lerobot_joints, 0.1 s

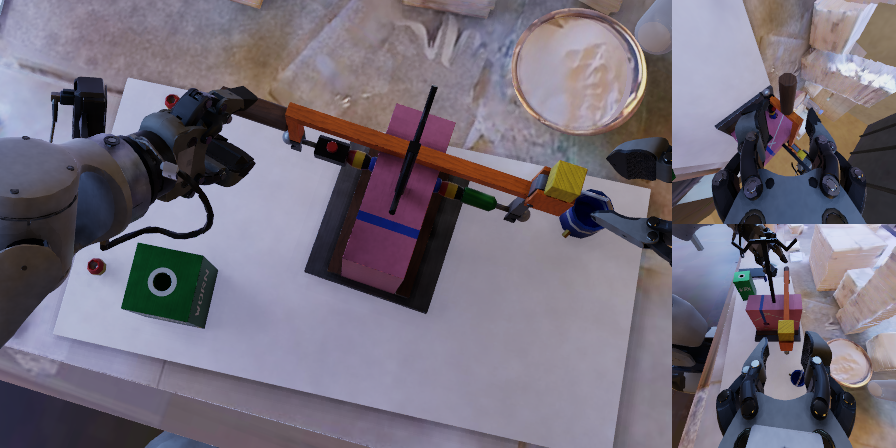R joints 23 -42 -44 -78 -35 -56 -35, 449 -132 233, -4 93 -37, 100 4 -1, 47. L joints 91 -56 -83 -129 -70 53 31, 413 198 153, 68 -32 -66, 70 3 71, 47. Camera 222 25 864, 18 7 -98, 36 -93 0
{"right_j1.pos": 23.1, "right_j2.pos": -41.9, "right_j3.pos": -43.9, "right_j4.pos": -78.4, "right_j5.pos": -35.2, "right_j6.pos": -55.7, "right_j7.pos": -34.8, "right_grip.pos": 39, "left_j1.pos": 91.2, "left_j2.pos": -55.7, "left_j3.pos": -82.7, "left_j4.pos": -129.4, "left_j5.pos": -69.7, "left_j6.pos": 52.8, "left_j7.pos": 30.9, "left_grip.pos": 39}

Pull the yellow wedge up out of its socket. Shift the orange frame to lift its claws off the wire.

{"right_j1.pos": 22.9, "right_j2.pos": -42.8, "right_j3.pos": -44.0, "right_j4.pos": -78.7, "right_j5.pos": -34.1, "right_j6.pos": -54.5, "right_j7.pos": -34.1, "right_grip.pos": 39, "left_j1.pos": 89.7, "left_j2.pos": -55.8, "left_j3.pos": -81.2, "left_j4.pos": -127.5, "left_j5.pos": -68.5, "left_j6.pos": 51.9, "left_j7.pos": 29.9, "left_grip.pos": 38}
